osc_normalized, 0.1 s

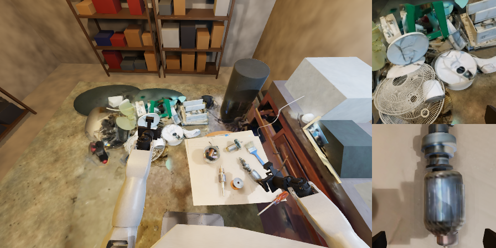R 359 -381 103, 39 24 -89, 52 -85 0, 76. L 608 300 202, 81 10 -58, 1 -99 -16, 89. Base. Camera 158 61 907, 57 2 -82, 4 -100 0

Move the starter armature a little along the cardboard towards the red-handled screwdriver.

[0.031, -0.006, -0.054, 0.000, -0.007, 0.008, -0.70, 0.000, 0.000, 0.000, 0.000, 0.000, 0.000, -0.98, 0.000, 0.000, 0.000]
